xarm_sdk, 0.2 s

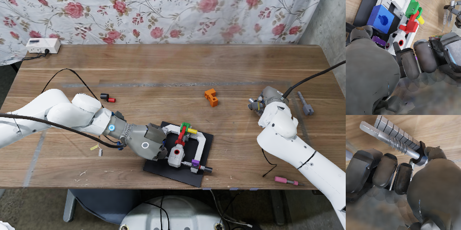R 592 -321 81, 24 16 -96, -59 81 -1, 25, tips -50 -136 238, -50 -172 238, -18 -133 140, 0 -134 138, 15 -145 126. L 408 58 115, 58 -23 -78, -30 -95 6, 50, tips -67 134 221, -68 195 222, -27 150 121, -12 153 121, 8 162 108. Camera 32 1 866, 55 -1 -84, -1 -100 0
right.set_servo_cartesian([592.2, -321.1, 80.9, -179.3, 17.1, -143.7])
right.set_gripper_position(226)
right.move_thumb(-50.4, -136.3, 238.2)
right.move_index(-49.6, -171.6, 238.5)
right.move_middle(-18.1, -133.4, 139.5)
right.move_ring(0.3, -133.8, 137.7)
right.move_little(15.0, -144.6, 125.8)
left.set_servo_cartesian([407.6, 58.2, 115.1, 175.9, -38.7, -14.7])
left.set_gripper_position(451)
left.move_thumb(-67.2, 134.0, 221.3)
left.move_index(-68.0, 195.2, 221.5)
left.move_middle(-27.4, 149.7, 120.9)
left.move_ring(-11.7, 152.8, 120.8)
left.move_little(7.7, 162.3, 108.2)

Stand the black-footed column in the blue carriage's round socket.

right.set_servo_cartesian([595.2, -319.8, 94.0, -179.0, 17.7, -143.5])
right.set_gripper_position(0)
right.move_index(-49.4, -171.2, 238.3)
right.move_little(14.9, -144.7, 125.8)
left.set_servo_cartesian([407.4, 58.2, 115.1, 175.9, -38.7, -14.8])
left.set_gripper_position(474)
left.move_thumb(-67.1, 134.2, 221.2)
left.move_index(-67.7, 194.6, 221.5)
left.move_middle(-27.4, 149.8, 120.8)
left.move_ring(-11.7, 152.7, 120.9)
